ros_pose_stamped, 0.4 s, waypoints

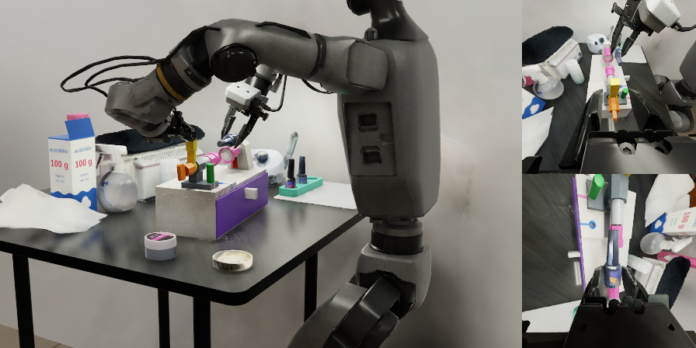R 295 4 162, 38 21 -90, 90 15 42, 25. L 299 158 187, 8 -91 -41, -100 -9 1, 36. Camera -322 1008 340, 47 -86 -21, -88 -48 1
right_pose: {position: {x: 0.2951, y: 0.0037, z: 0.1617}, orientation: {x: 0.618, y: 0.754, z: 0.208, w: 0.084}}
right_gripper: {position: 0.0252}
left_pose: {position: {x: 0.2986, y: 0.1581, z: 0.1873}, orientation: {x: 0.623, y: -0.563, z: 0.398, w: 0.370}}
left_gripper: {position: 0.0356}

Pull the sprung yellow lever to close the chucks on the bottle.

right_pose: {position: {x: 0.3018, y: 0.0016, z: 0.1622}, orientation: {x: 0.622, y: 0.751, z: 0.203, w: 0.089}}
right_gripper: {position: 0.0000}
left_pose: {position: {x: 0.2999, y: 0.1438, z: 0.1799}, orientation: {x: 0.627, y: -0.567, z: 0.395, w: 0.360}}
left_gripper: {position: 0.0364}
